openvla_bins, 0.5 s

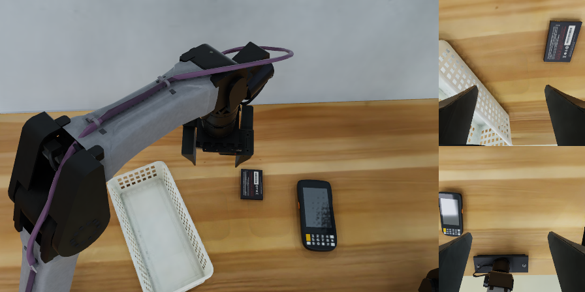R 408 -83 557, -6 8 100, 100 -3 6, 87. L -7 24 698, -4 33 94, 100 5 3, 78. Camera 723, 3 -54 -84

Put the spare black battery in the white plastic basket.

128 128 128 128 128 128 255 166 136 151 122 129 131 212
